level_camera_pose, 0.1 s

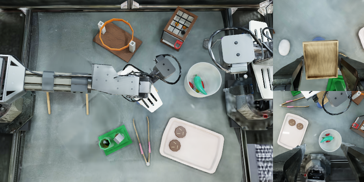R 216 474 143, -35 94 -2, -5 0 100, 65. L 36 717 152, 20 97 16, 62 0 -78, 60. Camera 845, 2 98 21, 100 -2 0
R554618286465594498495500600065 L509679288520597516562500422060

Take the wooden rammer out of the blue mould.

L509675288520597516562500422050
